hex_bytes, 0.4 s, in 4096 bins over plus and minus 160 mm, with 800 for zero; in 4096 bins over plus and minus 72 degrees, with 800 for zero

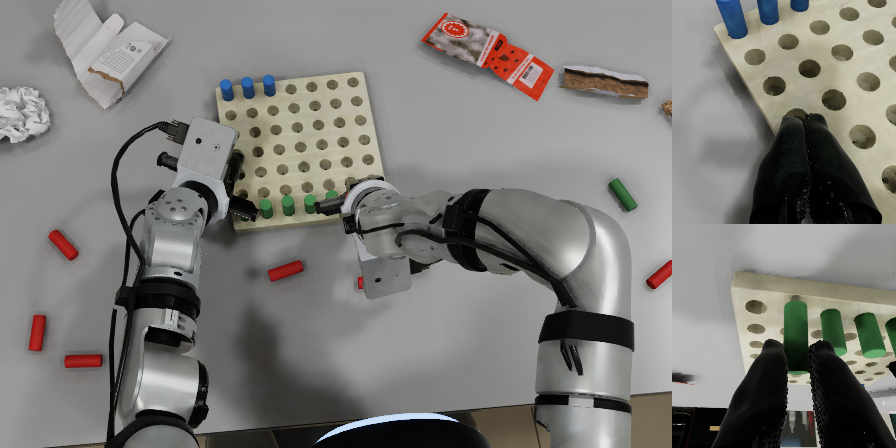R 25 908 353, -14 88 46, -97 -1 -26, 12. L -120 940 419, 28 60 75, 93 1 -36, 0. Camera 963, 0 94 34, 100 0 0

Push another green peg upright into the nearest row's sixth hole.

80D805801803802809FFF7F97FE7FB8087FA7FFFFF
